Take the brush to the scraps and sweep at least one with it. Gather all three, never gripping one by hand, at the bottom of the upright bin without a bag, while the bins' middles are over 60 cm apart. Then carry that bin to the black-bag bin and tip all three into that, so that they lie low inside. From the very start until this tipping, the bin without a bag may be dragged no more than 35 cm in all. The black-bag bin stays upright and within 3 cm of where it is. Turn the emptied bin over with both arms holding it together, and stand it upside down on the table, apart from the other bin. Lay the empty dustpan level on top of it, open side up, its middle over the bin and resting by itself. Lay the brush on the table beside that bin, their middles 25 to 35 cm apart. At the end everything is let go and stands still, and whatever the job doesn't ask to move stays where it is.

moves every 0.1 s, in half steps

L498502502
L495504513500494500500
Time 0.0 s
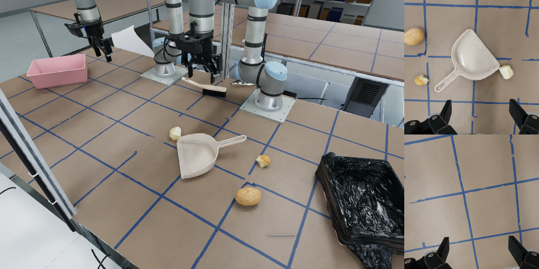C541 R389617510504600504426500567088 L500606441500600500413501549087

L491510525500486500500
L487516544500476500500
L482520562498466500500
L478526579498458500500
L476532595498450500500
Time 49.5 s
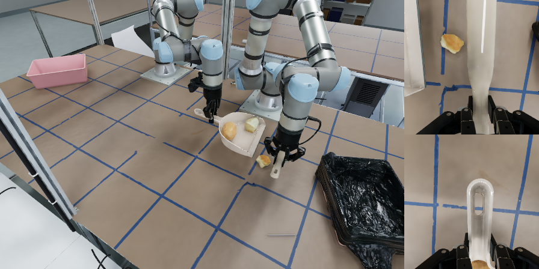C541 R512660453504600498544500590030 L569660392500600500590500456026

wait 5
R498512500502500504490 L500510500
R498524500503500508490 L500522500
R498534500505500510490 L500532500
R498540500505500512490 L500540500
R498544500505500512490 L500544500
R500548500505500512490 L500546500
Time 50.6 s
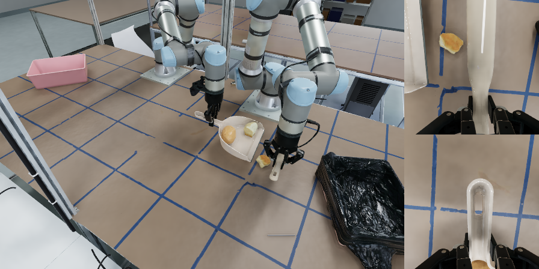C541 R512665453499600501544500590030 L569664392500600500590500456026

R500548500505500512490 L500548500
R500548500505500512490 L500548500
R498548500505500512490 L500548500
R498548500505500514490 L500548500
R498548500507500513490 L500548500
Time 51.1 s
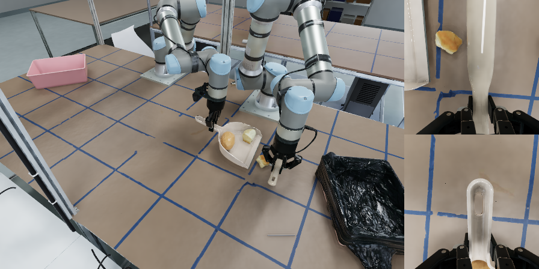C541 R512672453493600504544500590030 L569671392500600500590500456026

R498548500507500513490 L500548500
R500536500505500510490 L490542505
R500524500503500506490 L481538510
R500514500 L471532515
R500508500 L471526515
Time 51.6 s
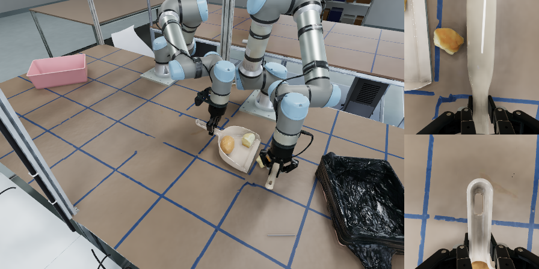C541 R512677453488599506544500590030 L568676393500600500590500456026

R500504500 L467520516
L464514518
L460508520
L456506521
L458502521
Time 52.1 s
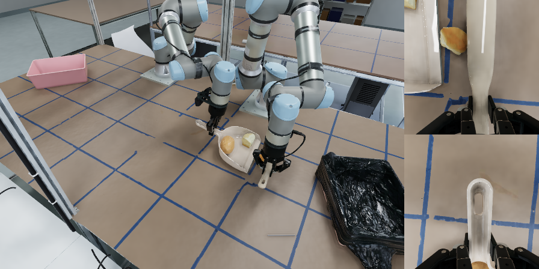C541 R512677453488599506544500590030 L562679396500600501590500456026

L458498521
L458496521
L456496521
L460496518
L460494518
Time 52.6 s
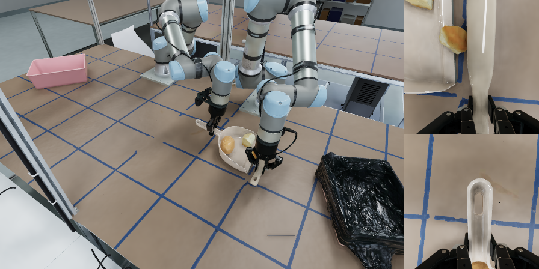C541 R512677453488599506544500590030 L556678399500600501590500456026

L460494520
L458492521
L466494518
L464494518
L464494520
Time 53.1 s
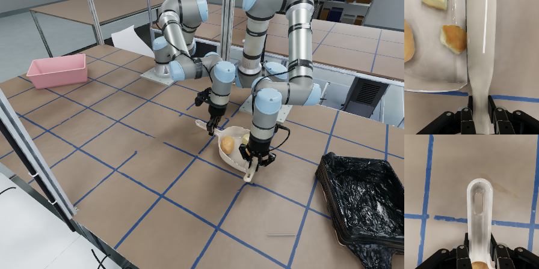C541 R512677453488599506544500590030 L550677402500600500590500456026

L460494520
L466496518
L464496518
L462498520
L460498520
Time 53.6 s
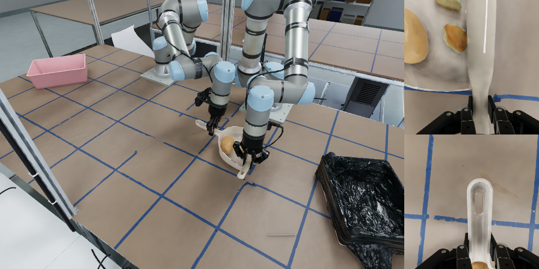C541 R512677453488599506544500590030 L545676404500600500590500456026

L466498518
L485496508
L504492498
L521488490
L533486484
